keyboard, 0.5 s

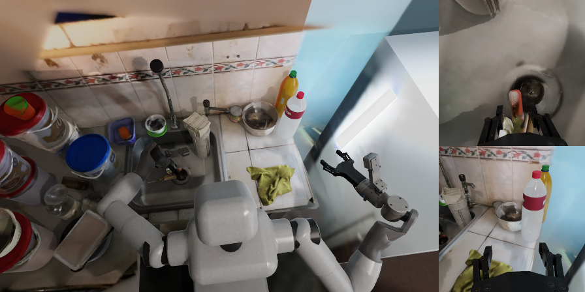R 405 848 408, -49 24 84, 86 -1 50, 72. L -277 1286 557, 23 97 12, 47 0 -88, 41. Camera 1325, -2 88 48, 100 2 0

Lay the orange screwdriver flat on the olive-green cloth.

L> d2 f19 w1 x1
